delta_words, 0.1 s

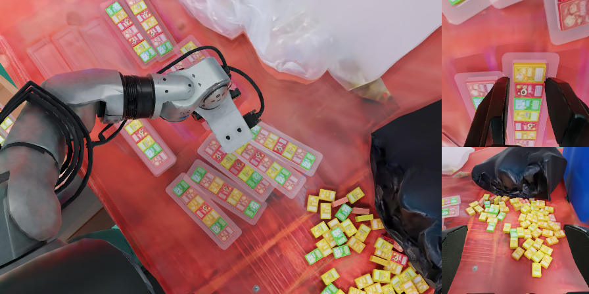R 73 762 -127, 72 32 61, 65 -2 -76, 82. L -20 921 241, 0 100 1, -84 0 -55, 29. Camera 933, 0 98 19, 100 0 0

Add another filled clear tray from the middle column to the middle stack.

R right 0 L left 2 up 1 tipnear 1 ccw 1 close 29
